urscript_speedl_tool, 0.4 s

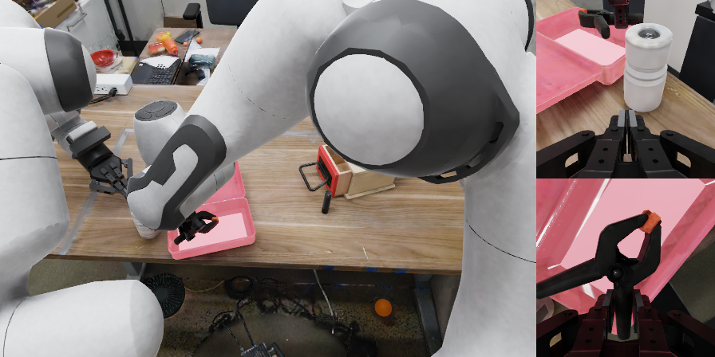R -186 659 438, -2 100 -4, 75 -1 -66, 16. L -352 673 558, 67 53 -52, -62 0 -79, 1. Camera 734, 0 74 67, 100 0 0

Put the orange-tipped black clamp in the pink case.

speedl(in_tool([-0.001, 0.000, 0.000, 0.01, 0.01, 0.01]), a=5) # right
rq_move(248) # right
speedl(in_tool([0.000, 0.000, 0.000, 0.00, 0.00, 0.00]), a=5) # left
rq_move(254) # left
